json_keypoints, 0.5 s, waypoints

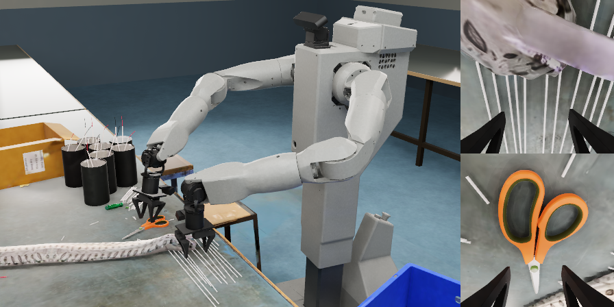R 758 54 41, 18 12 -98, -50 87 1, 53. L 663 313 28, -1 -1 -100, -99 -13 1, 65. Base. Camera 1073 1703 878, -33 -88 -34, -94 35 0
{"right": {"points": [736.6, 40.1, 157.7, 776.6, 22.3, 40.1, 740.2, 85.7, 40.9]}, "left": {"points": [664.2, 314.0, 147.9, 621.0, 307.2, 28.4, 705.0, 318.6, 27.4]}, "base": [0.0, 0.0, 0.000]}

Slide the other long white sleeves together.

{"right": {"points": [736.0, 41.8, 157.8, 776.3, 23.7, 40.2, 739.2, 87.9, 41.0]}, "left": {"points": [665.0, 314.8, 146.4, 621.8, 308.0, 26.8, 706.3, 319.4, 26.0]}}
